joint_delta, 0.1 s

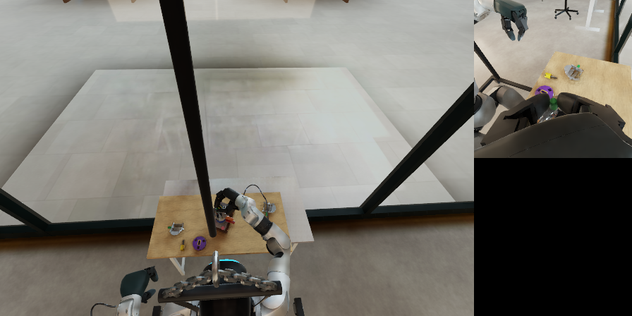R joints -72 -31 42 11 21 54 24, 350 31 253, -36 80 -48, 93 37 -6, 8, tips -24 72 122, -24 88 121, -58 39 54. L joints 47 22 57 -45 16 -13 -42, 102 264 168, 9 -31 -95, 99 -7 12, 22, tips 13 66 125, 12 90 123, 46 35 50. Camera -75 -17 1056, 66 -4 -75, -5 -100 1

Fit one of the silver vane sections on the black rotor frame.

R509501502501497493496492i500500500 L500500500500500500500504t500500500i500500500
